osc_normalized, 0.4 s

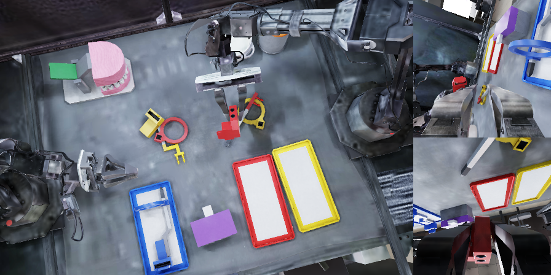R 64 -98 124, -77 -1 -64, -14 -97 18, 17. L -14 167 118, -32 -94 -15, -23 23 -95, 13. Camera -159 20 887, 24 -5 -97, -23 -97 -1

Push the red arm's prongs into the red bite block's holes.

[-0.083, 0.053, -0.035, -0.116, 0.107, -0.425, 1.00, 0.125, -0.233, 0.058, 0.118, 0.233, 0.161, -0.74]
